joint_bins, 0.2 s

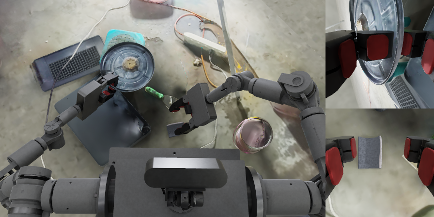R joints -15 93 -36 -48 136 40 -74, 374 -21 93, -9 46 -89, 98 21 1, 106. L joints -79 -49 128 -93 42 0 21, 583 284 153, 71 -49 -51, -39 33 -86, 0. Camera 3 46 1489, 30 0 -95, 1 -100 0

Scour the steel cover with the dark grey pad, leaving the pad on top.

127 129 128 129 128 128 128 255 128 128 128 128 128 128 128 0
